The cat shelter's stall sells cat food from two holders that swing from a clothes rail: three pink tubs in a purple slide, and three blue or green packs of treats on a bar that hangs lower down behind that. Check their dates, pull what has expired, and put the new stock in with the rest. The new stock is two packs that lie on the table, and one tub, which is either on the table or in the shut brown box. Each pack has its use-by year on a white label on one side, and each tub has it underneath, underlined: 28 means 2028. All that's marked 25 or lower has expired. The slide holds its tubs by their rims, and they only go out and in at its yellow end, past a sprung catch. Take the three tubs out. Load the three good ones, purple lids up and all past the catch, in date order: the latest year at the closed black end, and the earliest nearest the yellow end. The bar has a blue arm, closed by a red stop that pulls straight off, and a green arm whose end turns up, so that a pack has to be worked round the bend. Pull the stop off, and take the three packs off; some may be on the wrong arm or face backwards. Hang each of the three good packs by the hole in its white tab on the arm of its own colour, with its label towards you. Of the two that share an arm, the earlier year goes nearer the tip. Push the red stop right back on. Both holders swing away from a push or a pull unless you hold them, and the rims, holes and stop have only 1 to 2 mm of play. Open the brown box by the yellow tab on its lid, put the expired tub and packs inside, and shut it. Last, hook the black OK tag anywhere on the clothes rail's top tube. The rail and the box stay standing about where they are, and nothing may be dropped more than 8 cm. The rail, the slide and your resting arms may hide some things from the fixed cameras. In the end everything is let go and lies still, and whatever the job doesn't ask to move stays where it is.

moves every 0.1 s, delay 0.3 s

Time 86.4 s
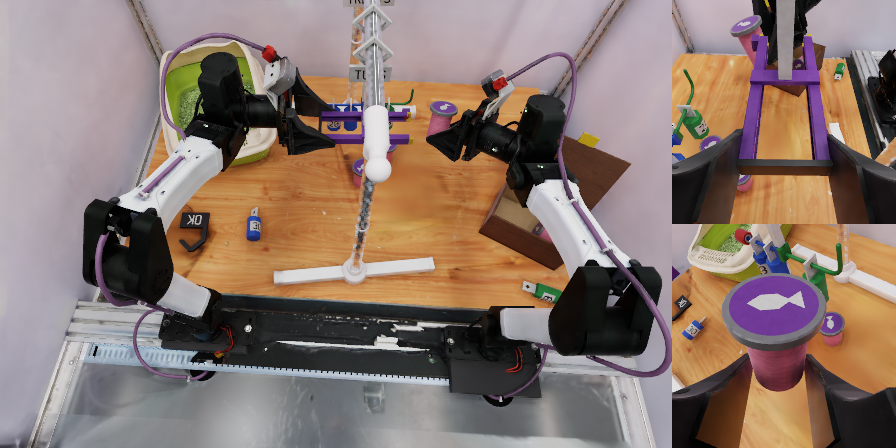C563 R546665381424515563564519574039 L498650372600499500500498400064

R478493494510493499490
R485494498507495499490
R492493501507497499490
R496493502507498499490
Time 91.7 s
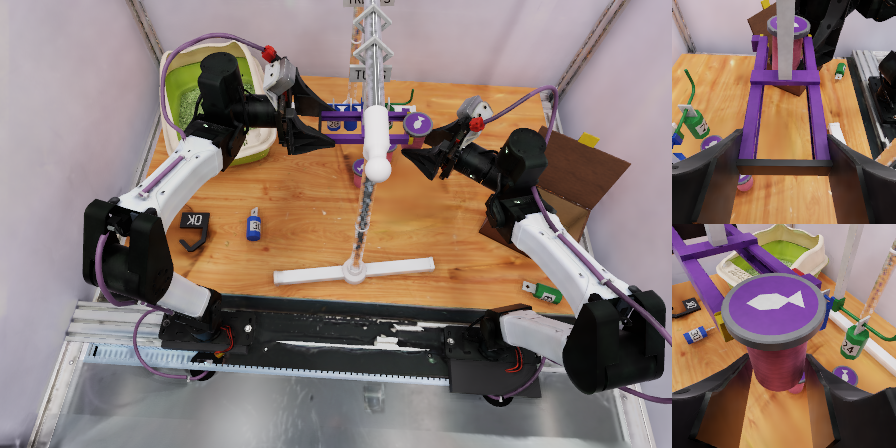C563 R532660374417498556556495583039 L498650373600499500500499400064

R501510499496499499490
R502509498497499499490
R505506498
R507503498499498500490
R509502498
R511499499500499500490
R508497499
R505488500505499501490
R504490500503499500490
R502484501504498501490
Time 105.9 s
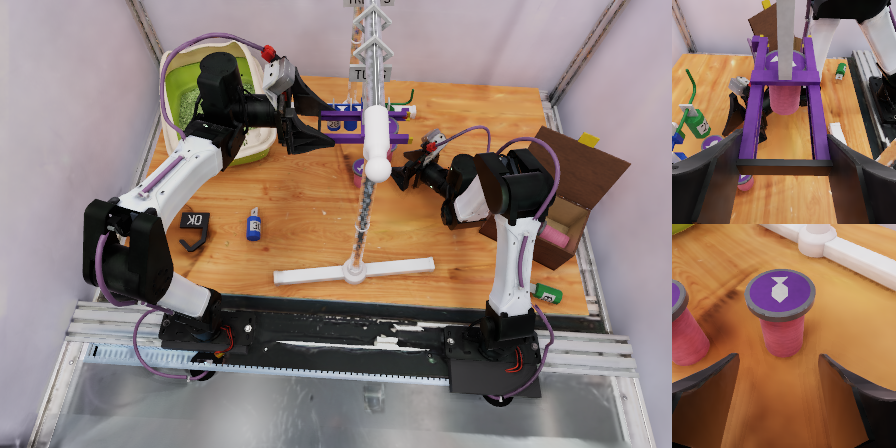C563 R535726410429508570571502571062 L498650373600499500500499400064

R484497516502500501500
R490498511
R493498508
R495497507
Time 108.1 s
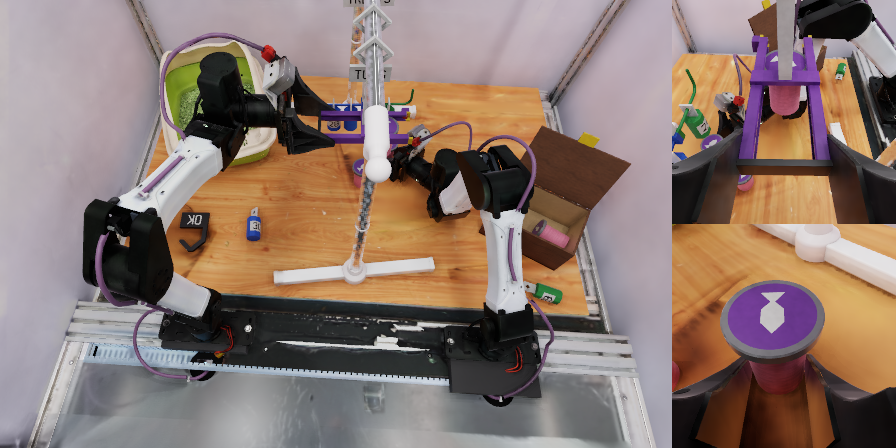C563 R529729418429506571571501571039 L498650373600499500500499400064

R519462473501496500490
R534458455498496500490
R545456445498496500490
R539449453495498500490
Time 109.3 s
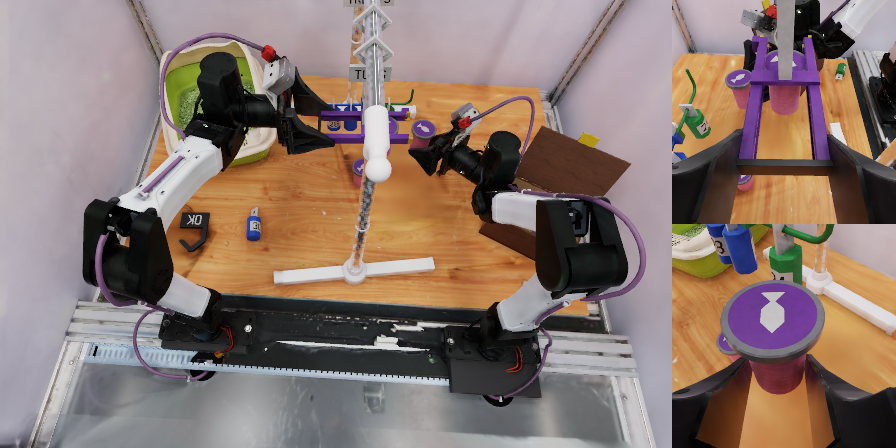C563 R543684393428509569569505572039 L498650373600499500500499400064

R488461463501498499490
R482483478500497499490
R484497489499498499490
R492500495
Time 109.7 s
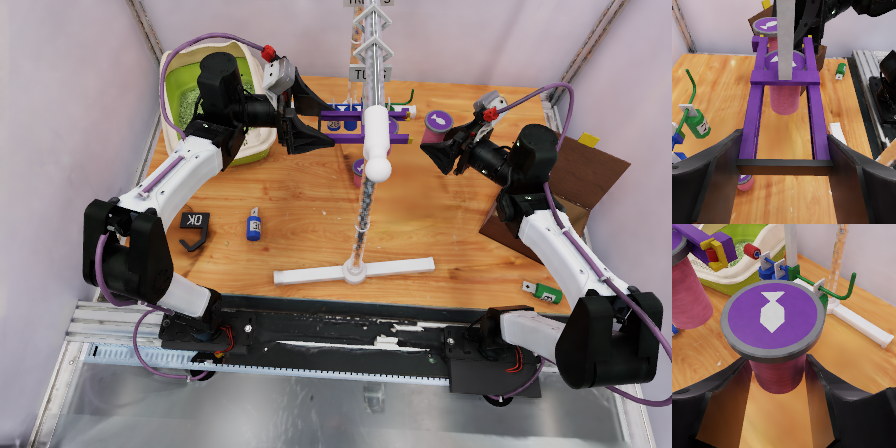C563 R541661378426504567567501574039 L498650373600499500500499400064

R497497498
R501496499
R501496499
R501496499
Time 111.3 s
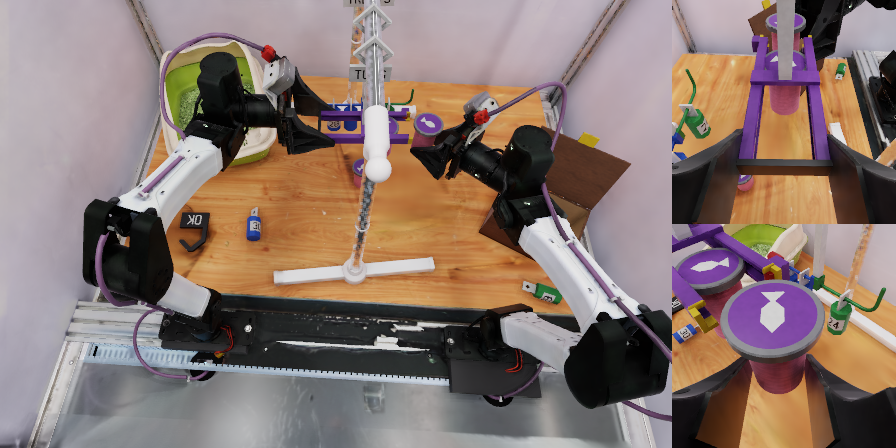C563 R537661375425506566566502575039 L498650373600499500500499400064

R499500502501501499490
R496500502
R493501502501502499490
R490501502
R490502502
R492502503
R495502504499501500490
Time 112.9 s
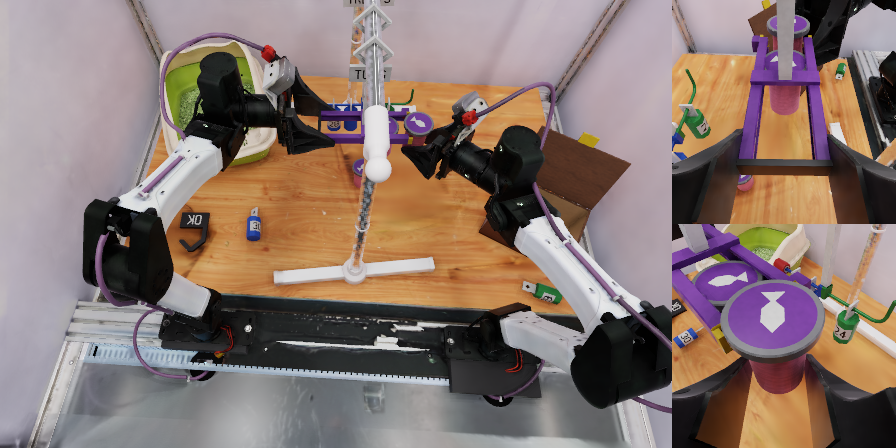C563 R532659374425505566566499575039 L498650373600499500500499400064

R499519502497501499490
R500518501497501499490
R500518501497500499490
R501519501497500499490
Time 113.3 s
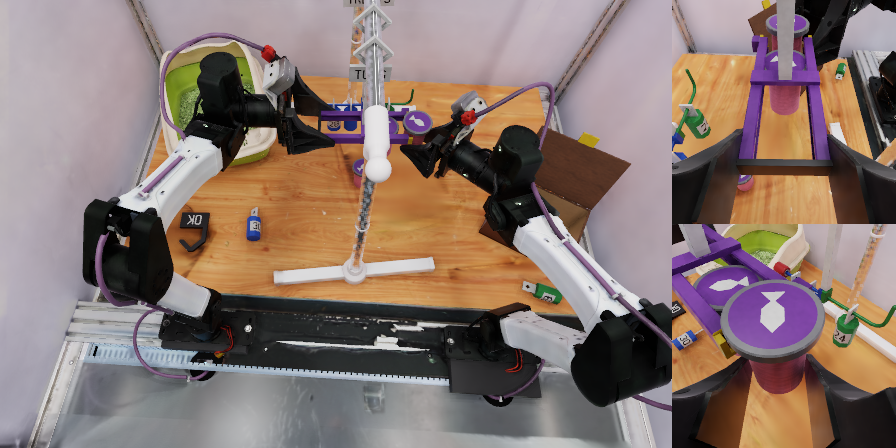C563 R532659375425504566566498575039 L498650373600499500500499400064

R500519501497500499490
R500517501497500499490
R501515501496500499490
R501515500495500499490
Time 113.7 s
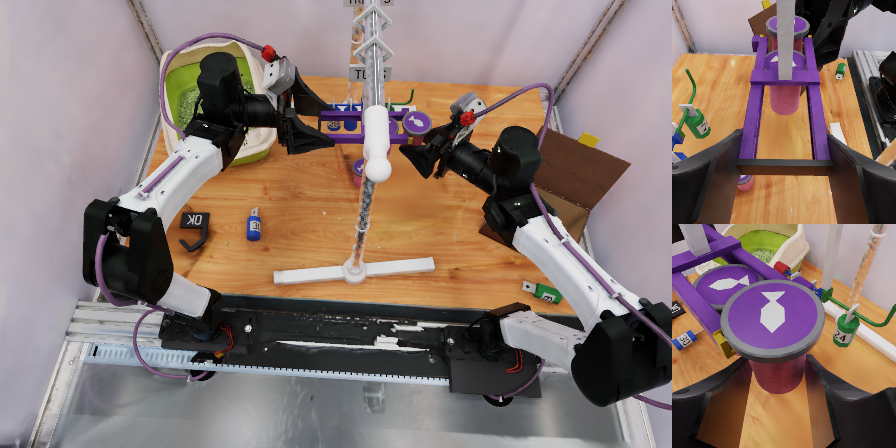C563 R532659375425504566566498575039 L498650373600499500500499400064

R501515500495500498490
R500513499495500499490
R500503499
hold
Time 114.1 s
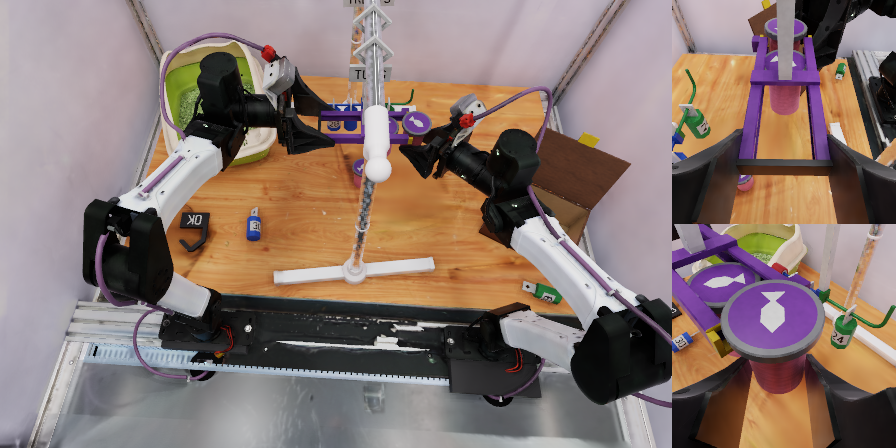C563 R532663375426505567567499574039 L498650373600499500500499400064

hold
hold
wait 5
R499501500
R496501501499501499490
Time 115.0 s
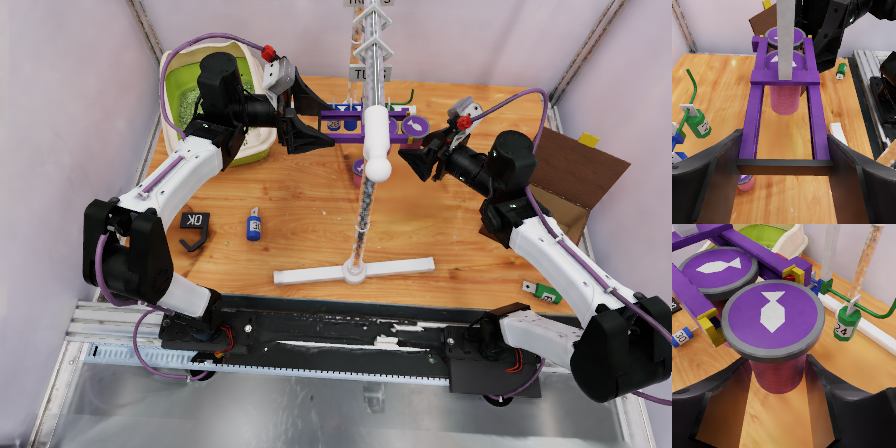C563 R532663375426505567567499574039 L498650373600499500500499400064

R492501502
R486500502
R480500502500502500490
R477499503
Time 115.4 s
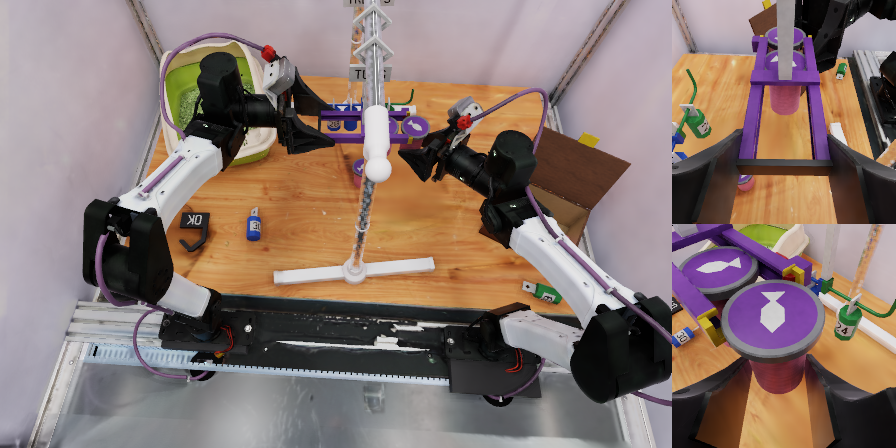C563 R532663375426506567567500574039 L498650373600499500500499400064

R476499504
R476498503500501500490
R476498503
R479498502500500501490
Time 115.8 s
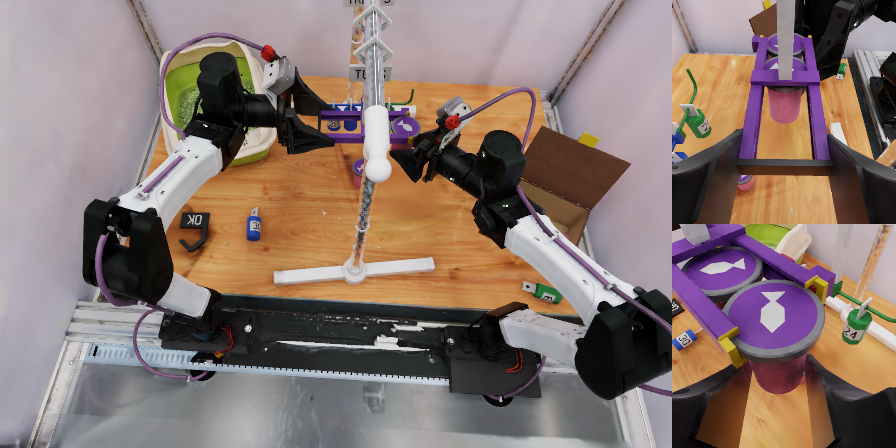C563 R526663375426507567567500574039 L498650373600499500500499400064

R482499501500499501490
R488498501
R492498501
R494498501
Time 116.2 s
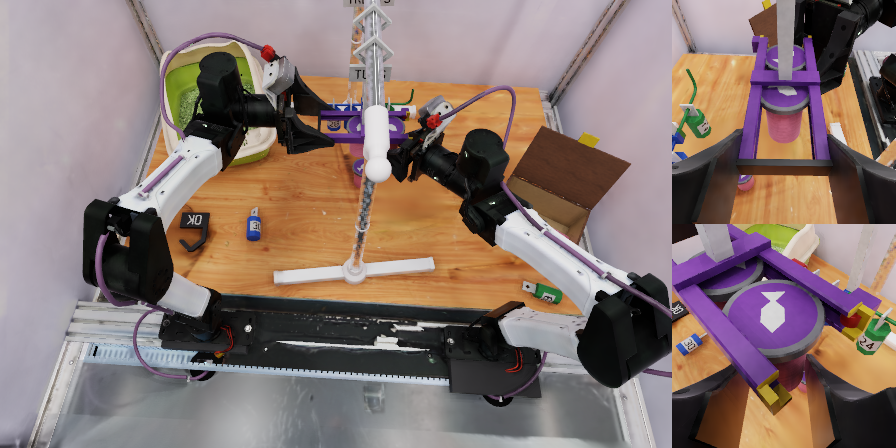C563 R520663375426508566566499575039 L498650373600499500500499400064

R495498501
R494498501
R494498501
R495499501
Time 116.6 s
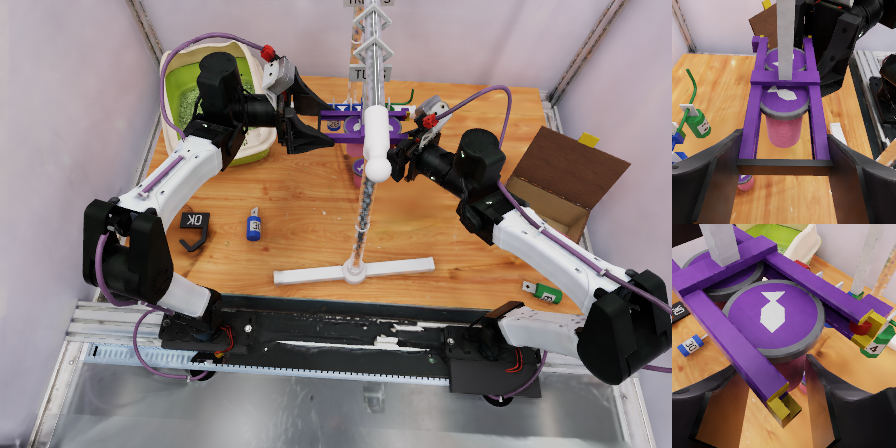C563 R519663375425508566566499575039 L498650373600499500500499400064

R497498501
R499498501
hold
hold
R500499500501500500514
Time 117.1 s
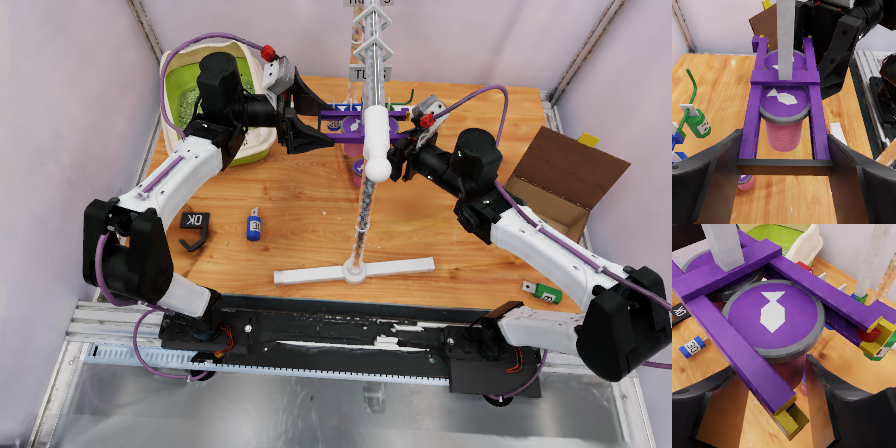C563 R518663375425507566566500575039 L498650373600499500500499400064

R500499500501500500514
R500499500501500500512
R501492501503500502500
R502487501505500503500
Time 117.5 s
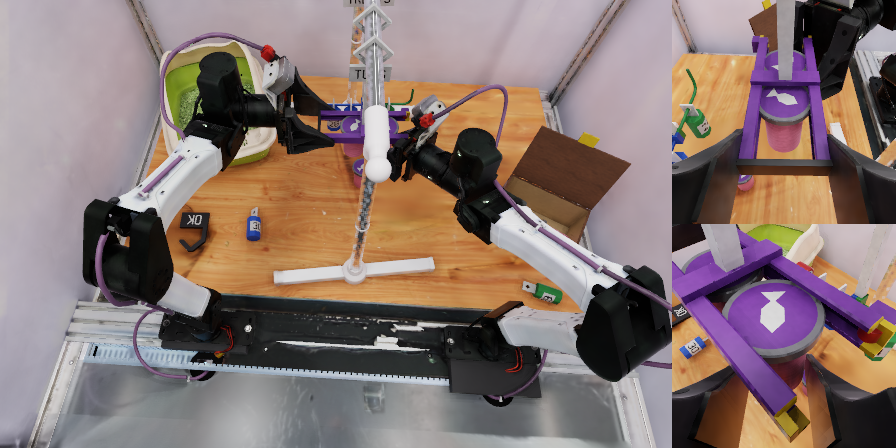C563 R517665375425510565566501575051 L498650373600499500500499400064

R502487501505500503500
R502487501505501502500
R505489494504499502500
R508492487504496501500
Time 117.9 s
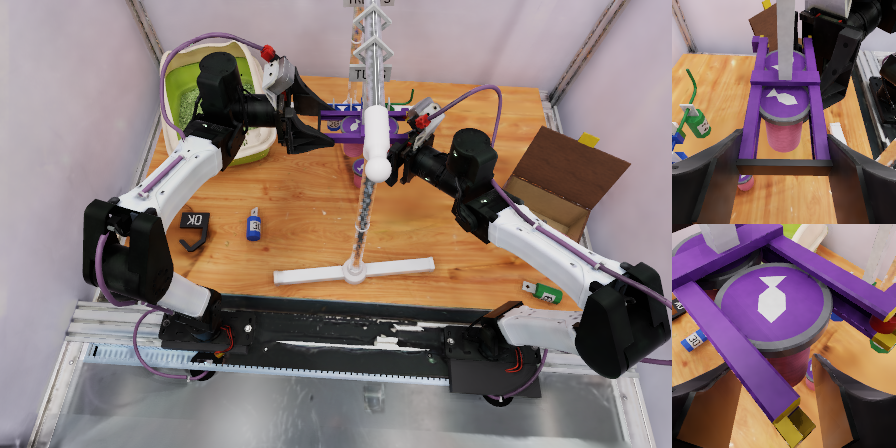C563 R517666375425511565566502575052 L498650373600499500500499400064

R517499481505491501500
R523510476506486500500
R526530494506484498512
R522542510508482497512
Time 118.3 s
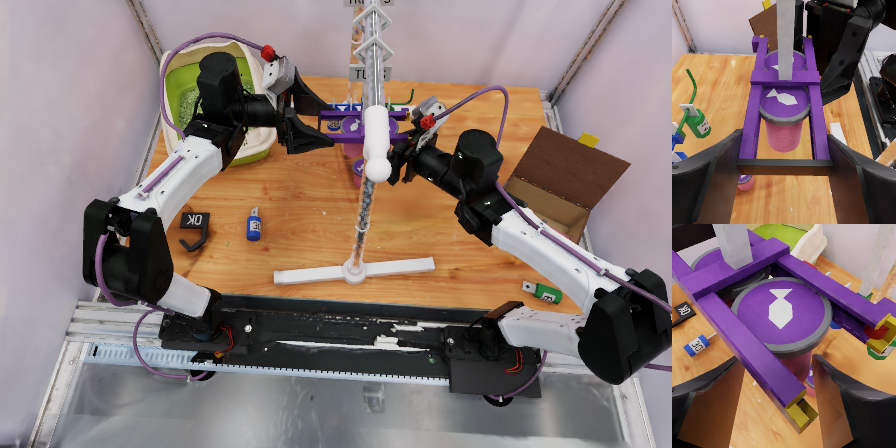C563 R518662372423506564564500577052 L498650373600499500500499400064

R507551530507485497509
R495558541506488497500
R484560540506489498500
R481557538508489500500
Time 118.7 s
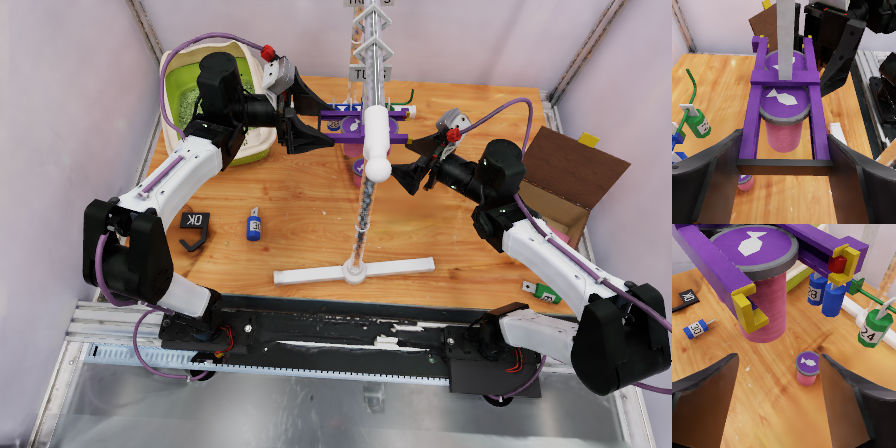C563 R528670374419504558558498581063 L498650373600499500500499400064

R483559533509490500500
R485560531510491501500
R490556522507493500500
R494552514503495499500
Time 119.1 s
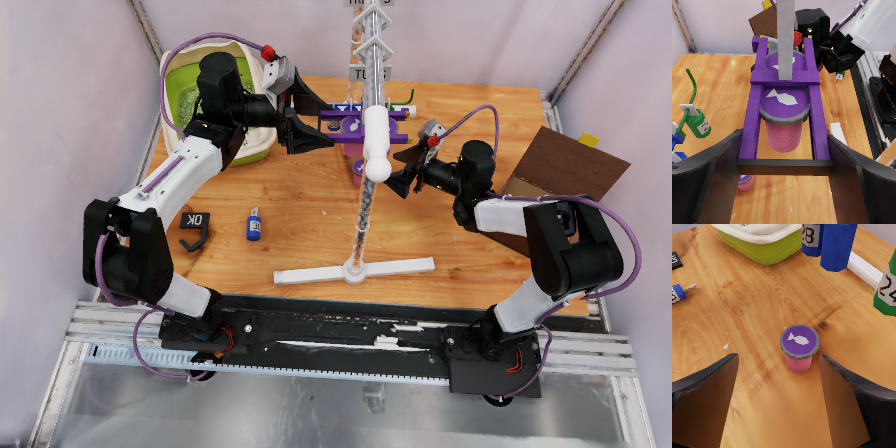C563 R524700387413511549549504587064 L498650373600499500500499400064

R498526509504496499500
R499505508506497500500
R499494507507498500500
R500494506506498500500
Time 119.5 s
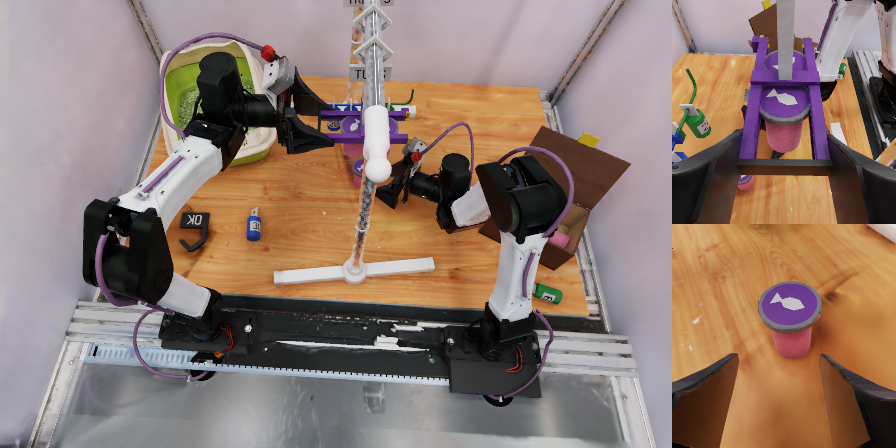C563 R522721390411514544546506589064 L498650373600499500500499400064

R501497505504499500500
R501499505503499500500
R501500504
R501502502
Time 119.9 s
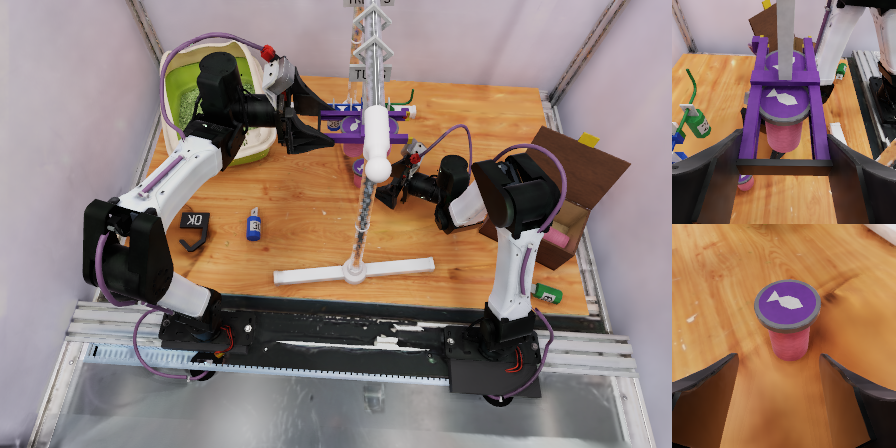C563 R521719391411511544545503589064 L498650373600499500500499400064

R501504500
R500504499
R500503499
hold
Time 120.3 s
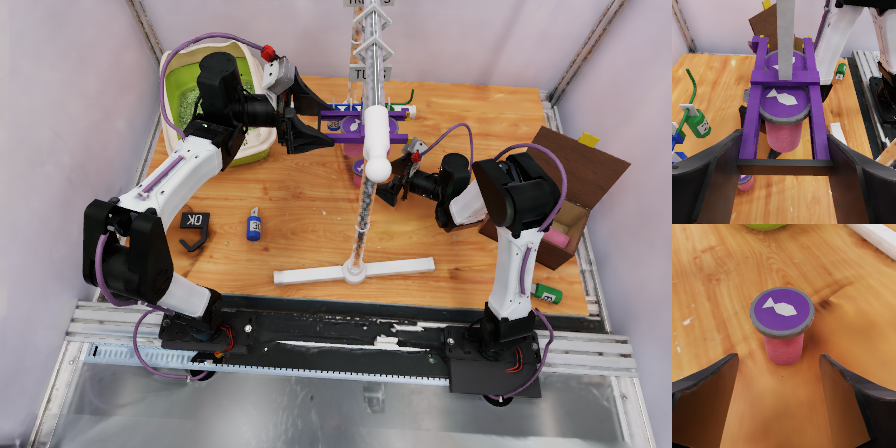C563 R522719392411510544544501590064 L498650373600499500500499400064

hold
hold
R498503503
R495506506501501500500
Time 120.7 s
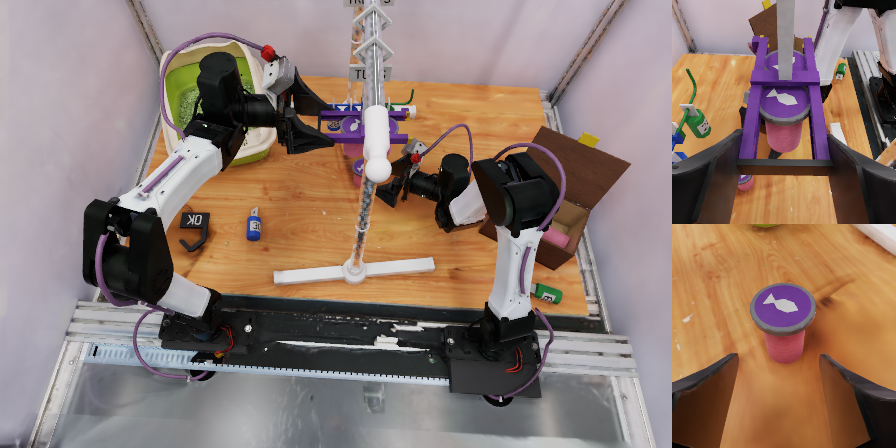C563 R522719392411510544544501590064 L498650373600499500500499400064

R488516511
R482523514
R479522514500502500500
R476517510
R479506507500501500500
R483501506
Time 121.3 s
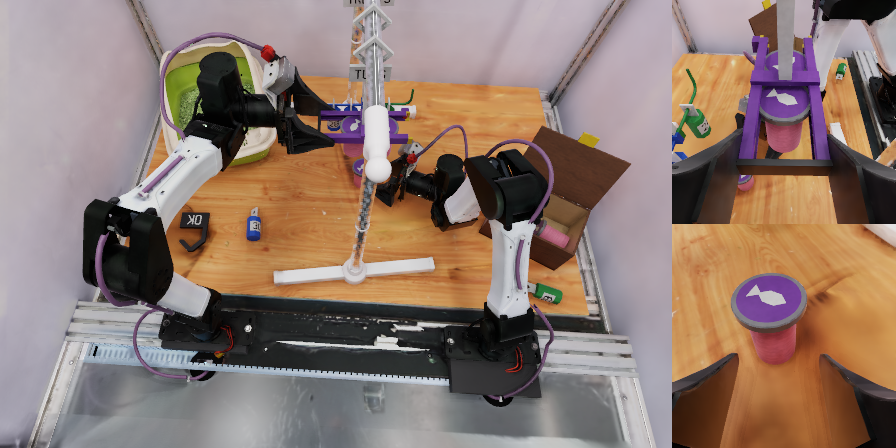C563 R520725396411511544544501590064 L498650373600499500500499400064

R490499505
R494501502
R495503500
R496503499
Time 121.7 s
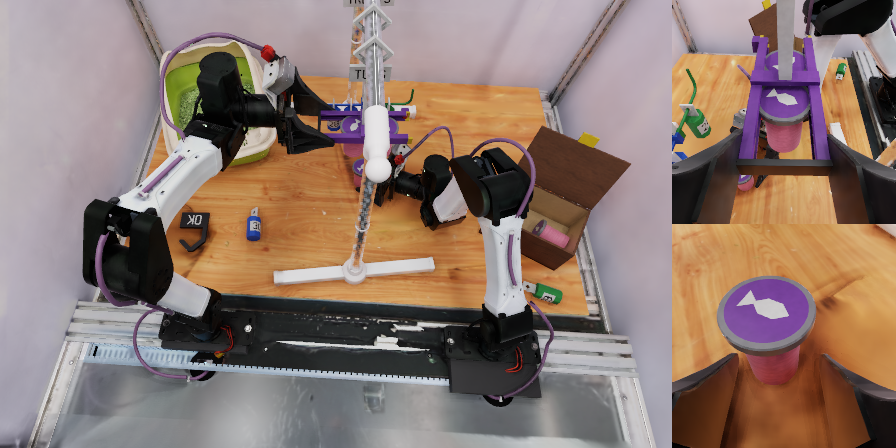C563 R514728398410510543543499590064 L498650373600499500500499400064

R495503499
R495503499
R496502499
R498502499
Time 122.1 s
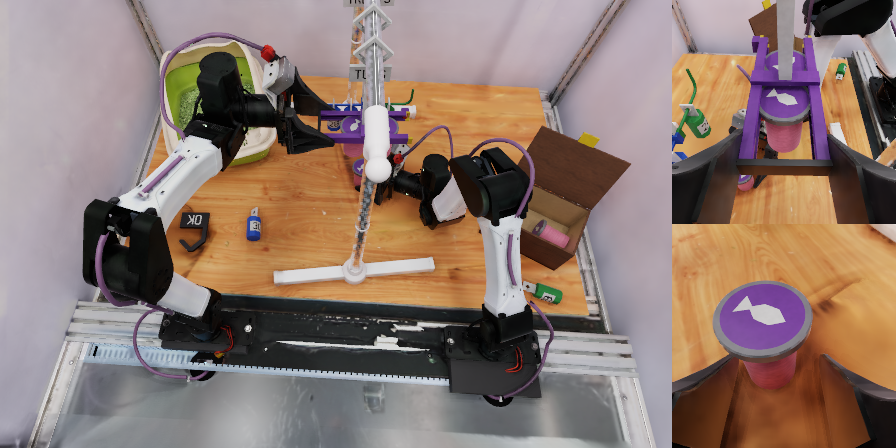C563 R514728399411510544544499590064 L498650373600499500500499400064

hold
hold
hold
hold
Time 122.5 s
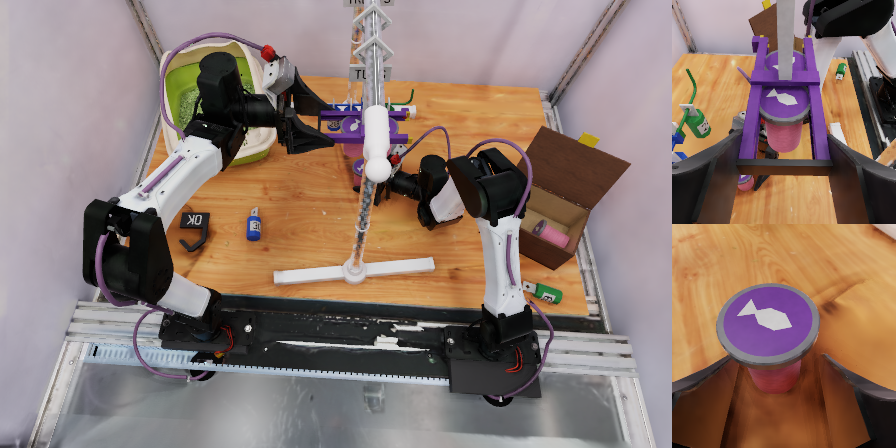C563 R513728398411511544544500590064 L498650373600499500500499400064

hold
hold
hold
hold
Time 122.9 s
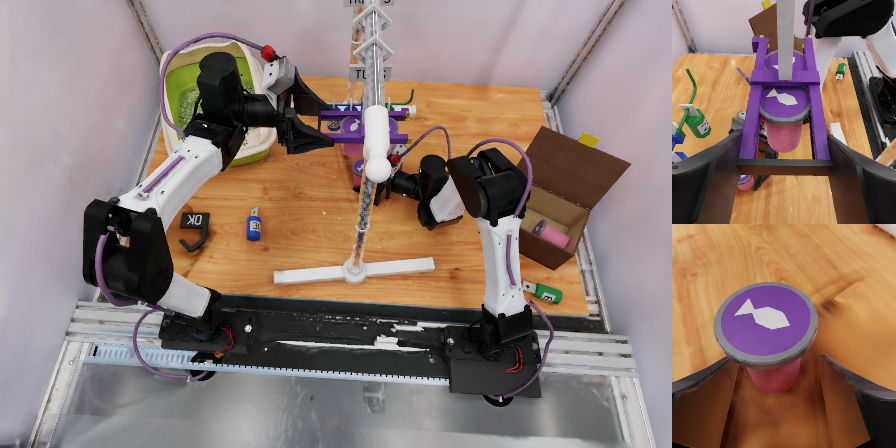C563 R513728398411511544545501589064 L498650373600499500500499400064

R500500500500499500461
R500499500501499500461
R500499500501499500472
R500499501501500500486
R500499501501500500486
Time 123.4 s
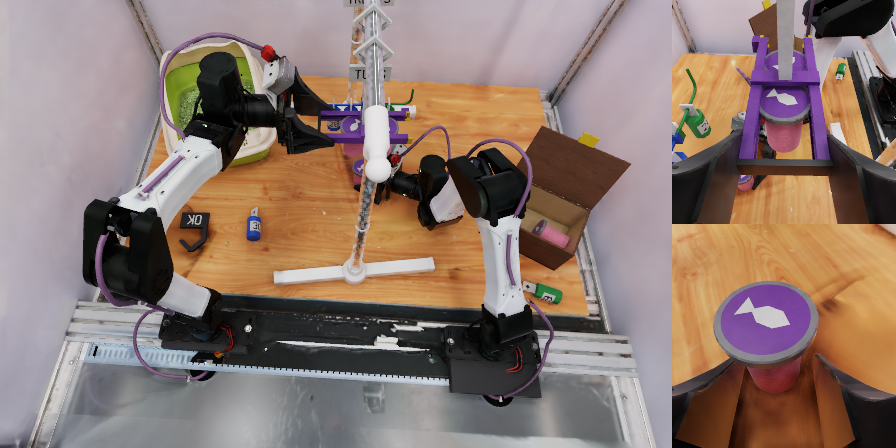C563 R513729398411511544545501589039 L498650373600499500500499400064

R500499501500500500486
R501495500499500500490
R502491499497501499490
R510472494496504499490
R519452489495508498490
R533432479496513499490
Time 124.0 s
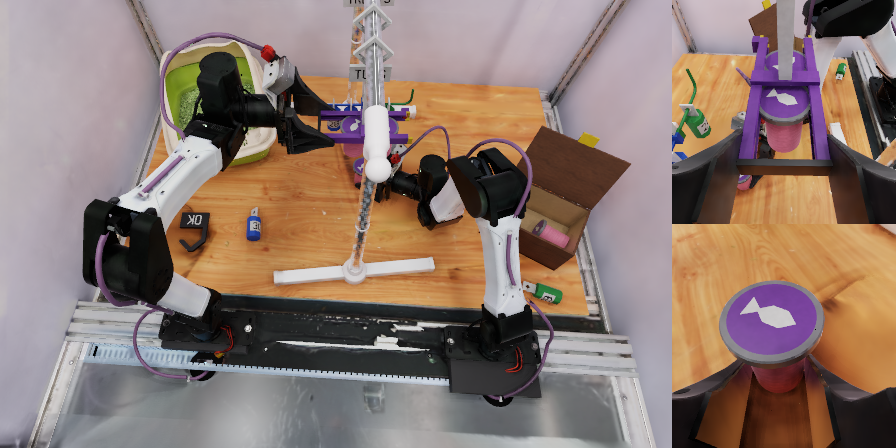C563 R513729398411511544545501589039 L498650373600499500500499400064

R541420473497516499490
R548423469496519499490
R552433467493520498490
R550442466492520498490
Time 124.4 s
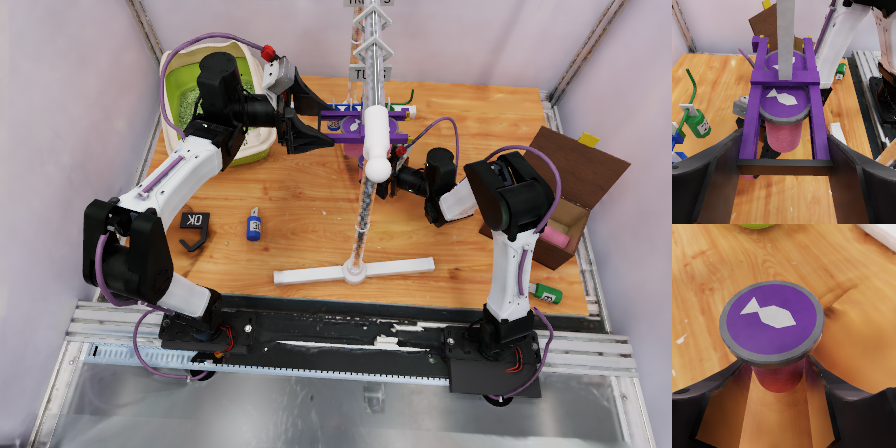C563 R518711392414513549550503586039 L498650373600499500500499400064

R549449466490519498490
R545453469492518498490
R543456473493518499490
R527462482496515500490
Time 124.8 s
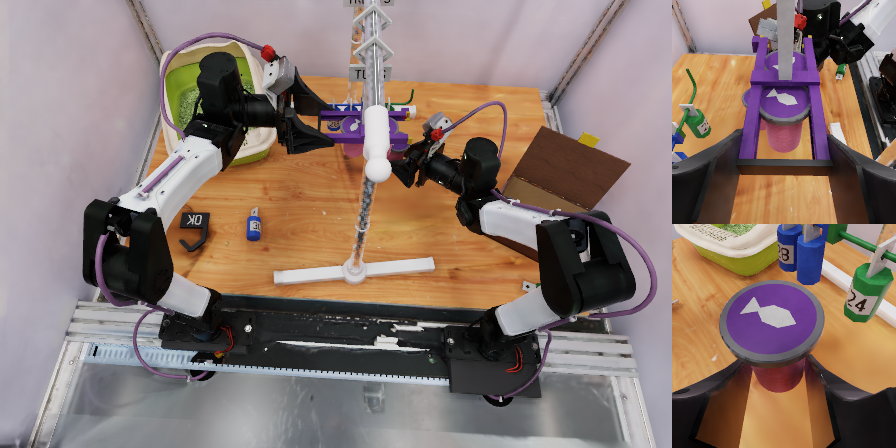C563 R531681384424509564564500577039 L498650373600499500500499400064

R513462491500512501490
R498475496501507501490
R490488497500503501490
R491494497
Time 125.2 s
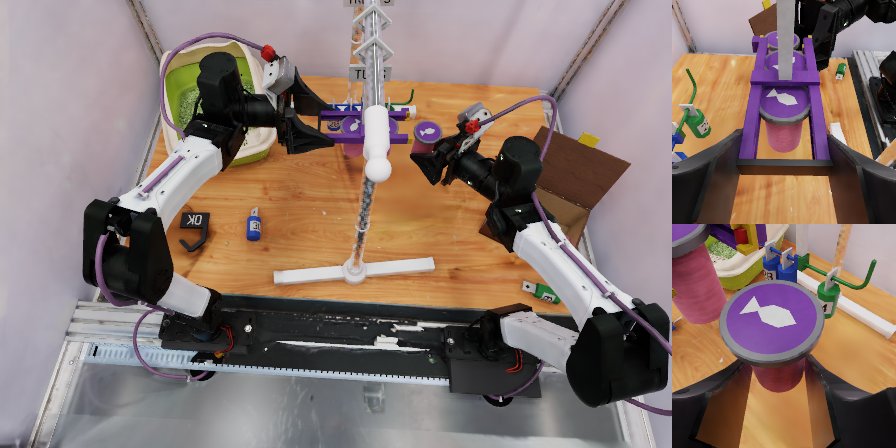C563 R540665376433508574574500567039 L498650373600499500500499400064

R496493500
R501492502502502501490
R501491502503502501490
R500490501503501501490
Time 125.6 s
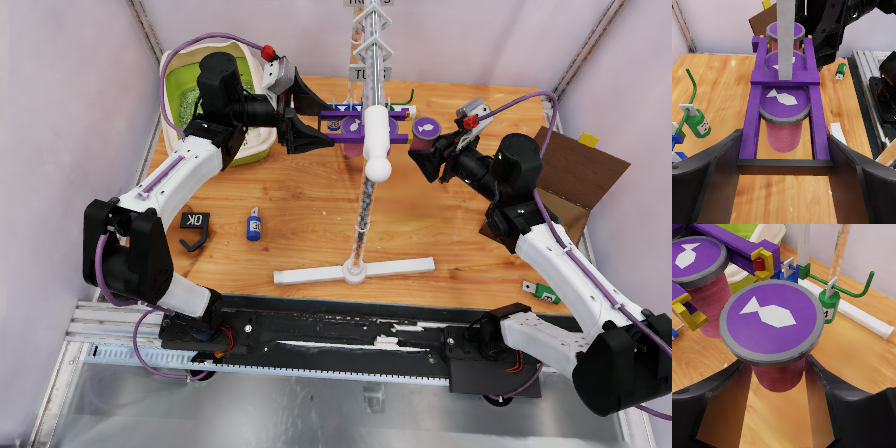C563 R537664375434510575575501566039 L498650373600499500500499400064

R500490501503501501490
R500491501503501501490
R499492501
R499494500
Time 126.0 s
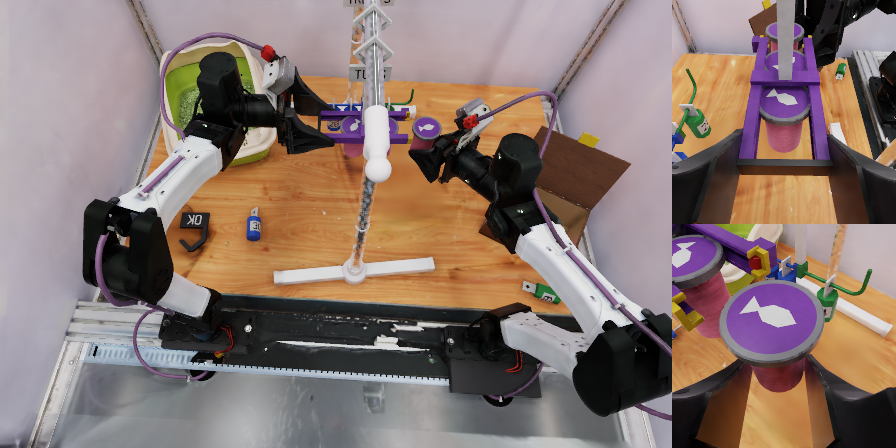C563 R537664376435510575576500565039 L498650373600499500500499400064

R500495500
R500495500
R500496500
R500496500
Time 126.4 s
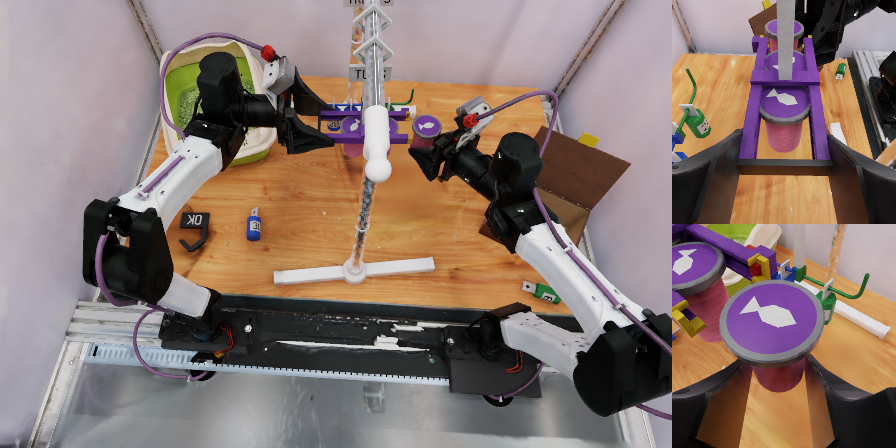C563 R537663376435509576576500565039 L498650373600499500500499400064

R500496500
R500497500
hold
hold
hold
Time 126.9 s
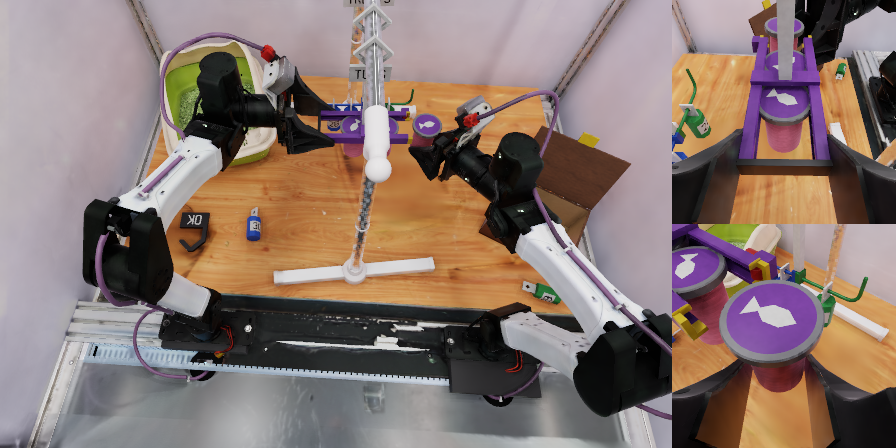C563 R537662376435508576576499565039 L498650373600499500500499400064

hold
R500502499498500499490
R500504498495501499490
R498503498495501498490
R495504497493501498490
R492506497494501498490
R490507498495501498490
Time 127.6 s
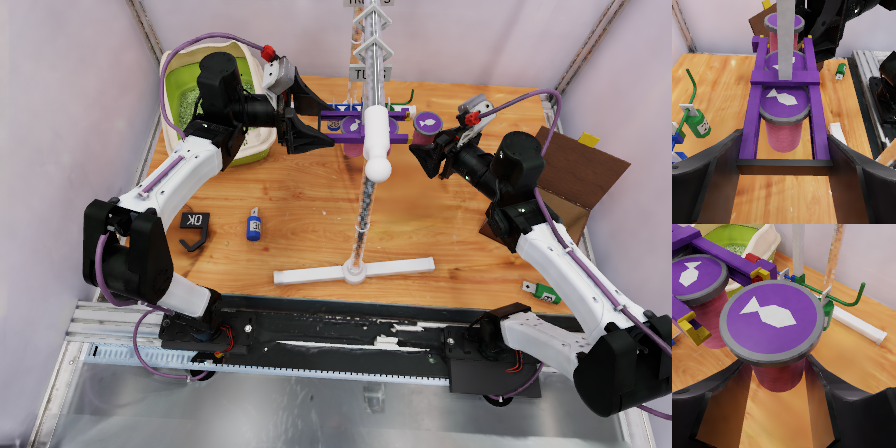C563 R537660376436507576576499564039 L498650373600499500500499400064

R492511499495501498490
R493513500495501498490
R497514501495501498490
R498514502495500498490
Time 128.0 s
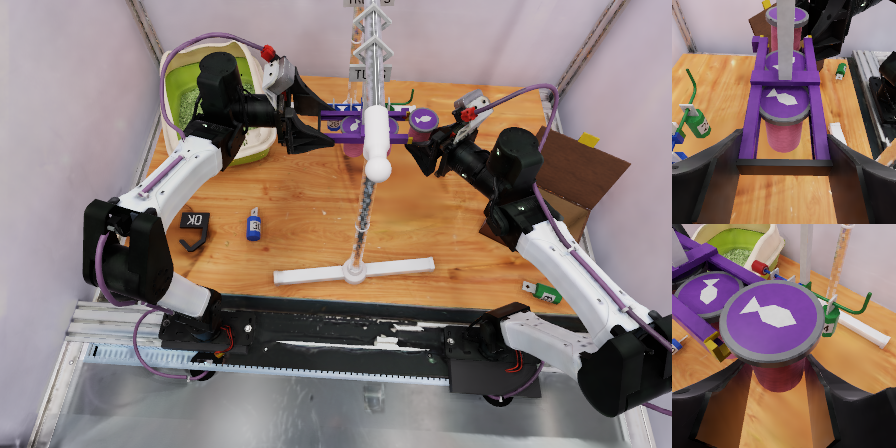C563 R533657375435507576576500565039 L498650373600499500500499400064

R498515502496500498490
R498516502496500498490
R497518501496500498490
R497520501496500498490
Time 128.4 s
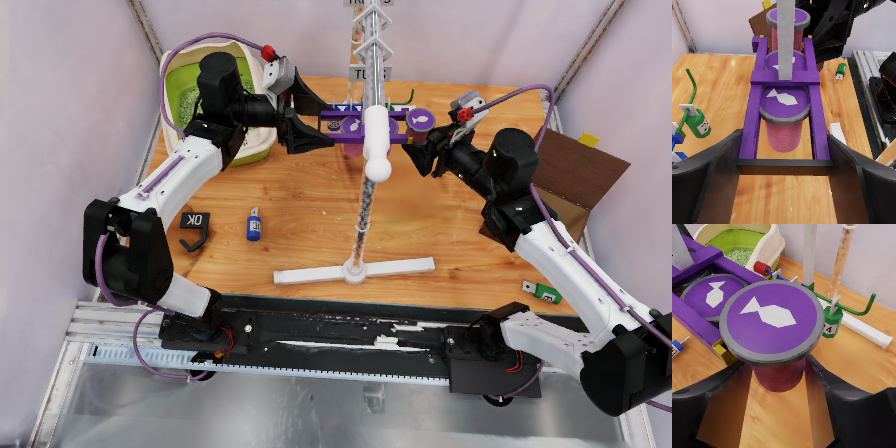C563 R533658375436507576576500565039 L498650373600499500500499400064

R497521501496500498490
R497523500495499498490
R497523500495499498490
R497523499495499498490
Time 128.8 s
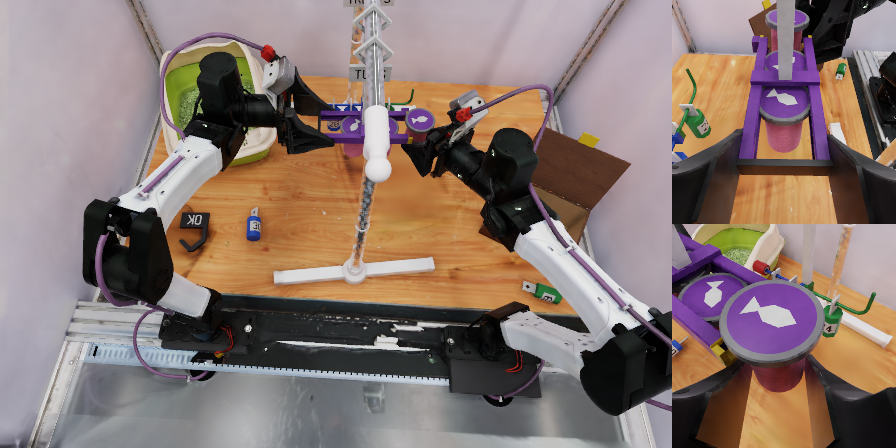C563 R533658375436508577577500564039 L498650373600499500500499400064

R497523499495499498490
R497523499495499498490
R497522499496499498490
R497522499496498498490
R497521499496499498490
R499515499496499498490
R500507499
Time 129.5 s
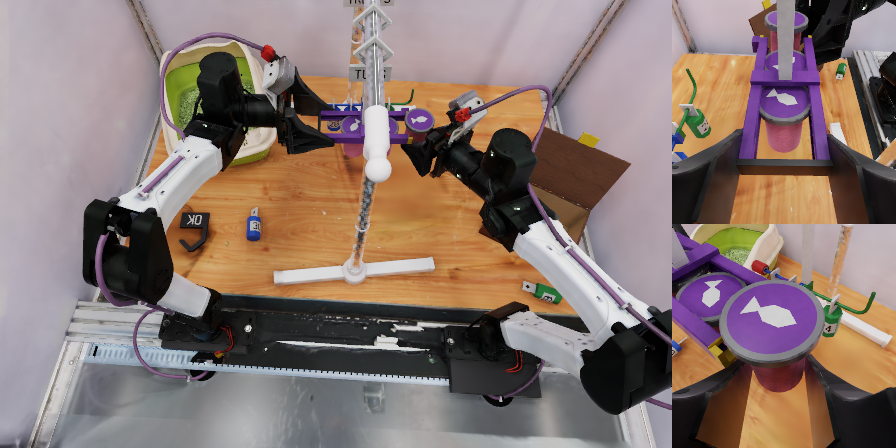C563 R532660375436508576577500564039 L498650373600499500500499400064

hold
hold
R500501500
R499500501500501500490
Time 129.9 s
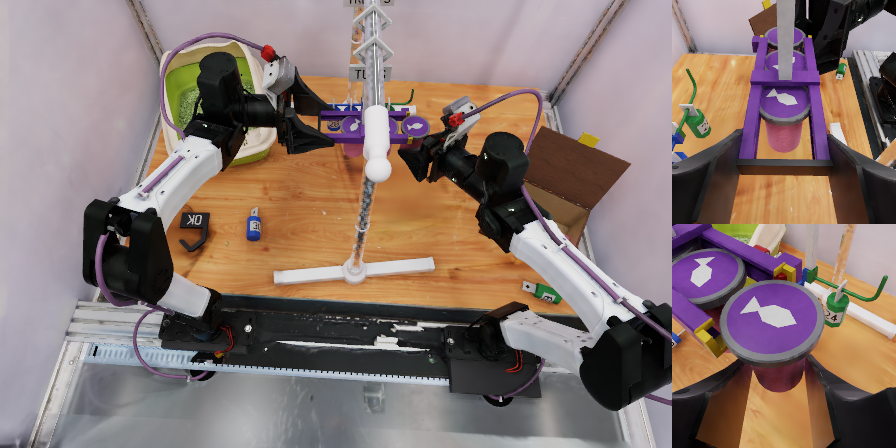C563 R532663375436511576577501564039 L498650373600499500500499400064

R494500501
R489500502500502500490
R482499502
R478498502
R478498501499500500490
R479499499
R487499500
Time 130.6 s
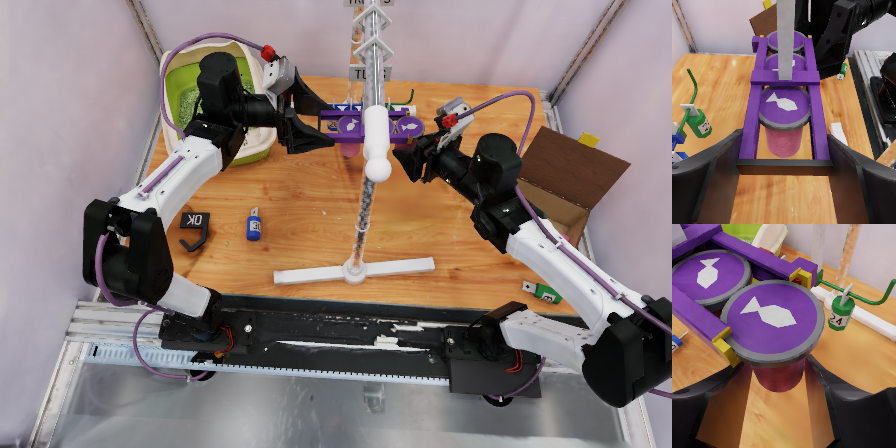C563 R529663375436511576577501564039 L498650373600499500500499400064

R493499500
R496499500
R497499500
R497499500
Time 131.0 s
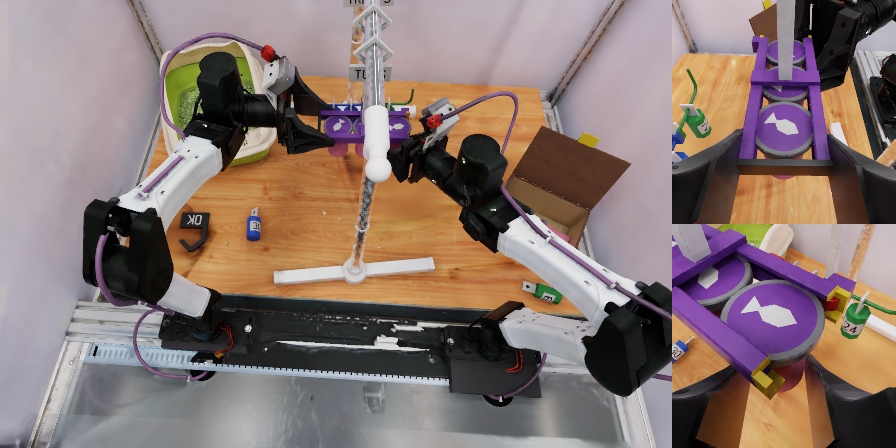C563 R523663375436510576577501564039 L498650373600499500500499400064

R497499500
R498499500
hold
hold
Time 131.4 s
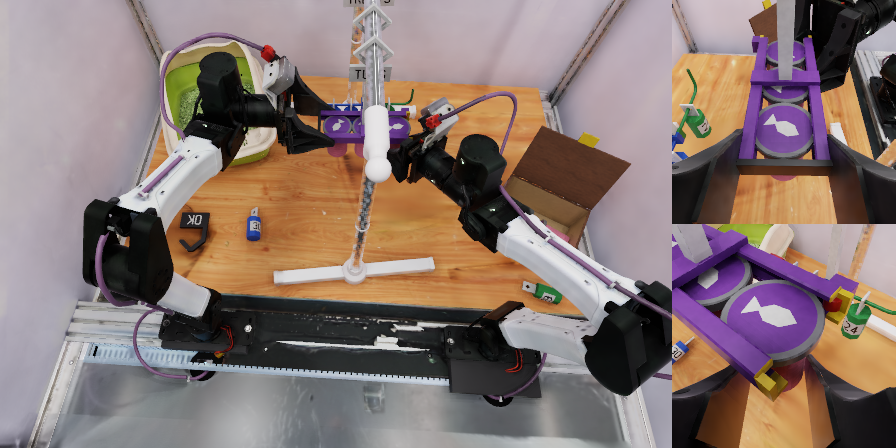C563 R523663375436510576577501564039 L498650373600499500500499400064

hold
hold
hold
hold
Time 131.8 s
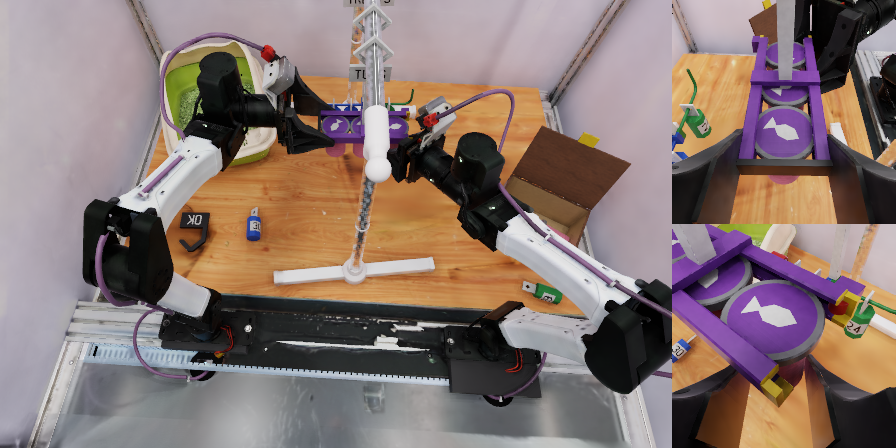C563 R522663375436512576576501565039 L498650373600499500500499400064

R500499501500499500514
R500499501500499500514
R500499501500499500512
R501497501
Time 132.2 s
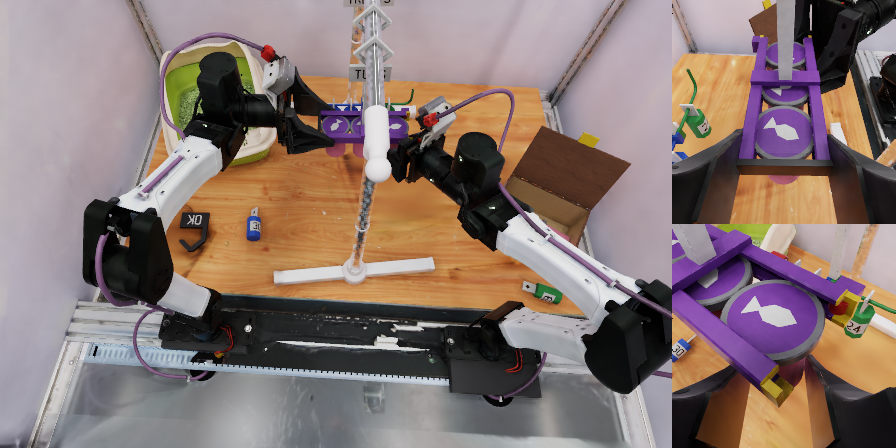C563 R522663375436512576576501565040 L498650373600499500500499400064

R501496501
R500496501
R500497500
R500497500
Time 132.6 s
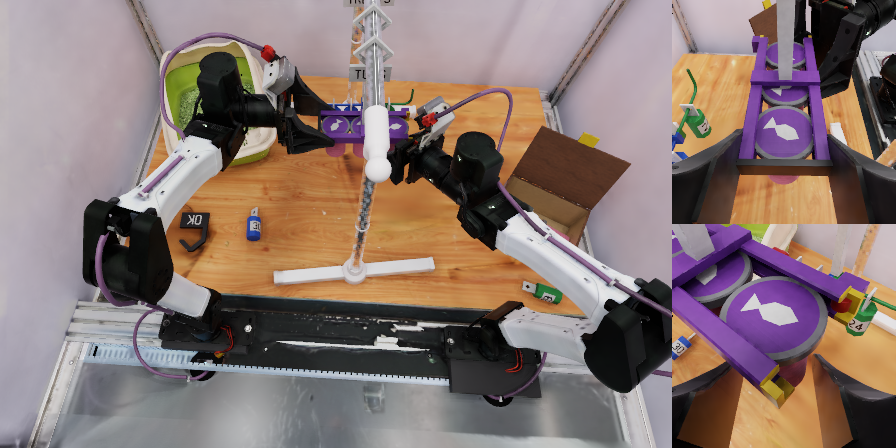C563 R522664374435513575576501565052 L498650373600499500500499400064

R500497500
R501497501
R501497501
R503500495500499500500
